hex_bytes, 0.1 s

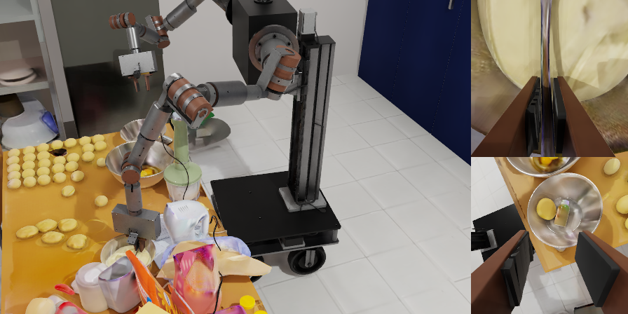R -388 1033 2022, 15 91 -40, -98 20 9, 36. L -311 1222 1275, -1 100 -1, -96 -1 29, 9. Base. Head 18 54. Camera 1282, 0 56 83, 100 0 0

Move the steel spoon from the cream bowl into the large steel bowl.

8008008008008008008077EA7E67F580C7F7804FFF800800800800800
